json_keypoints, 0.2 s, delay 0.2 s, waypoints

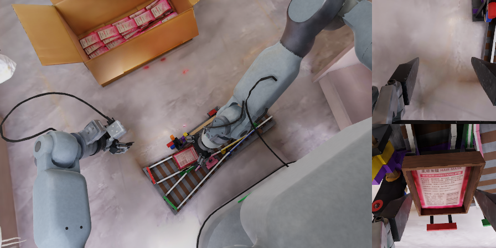R 259 121 84, 5 50 -86, -99 10 1, 72. L 421 264 179, 5 -48 -88, -100 -6 -2, 60. Camera 151 199 1089, 21 -14 -97, -55 -84 0
{"right": {"points": [253.0, 60.8, 187.8, 304.3, 116.0, 83.7, 212.8, 125.5, 84.3]}, "left": {"points": [415.1, 322.1, 284.5, 381.1, 261.8, 178.6, 461.1, 267.0, 180.3]}}

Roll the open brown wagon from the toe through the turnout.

{"right": {"points": [260.9, 120.0, 187.8, 292.1, 176.9, 83.7, 241.0, 182.4, 84.0]}, "left": {"points": [414.9, 322.7, 284.3, 381.2, 261.8, 178.6, 461.3, 266.9, 180.6]}}
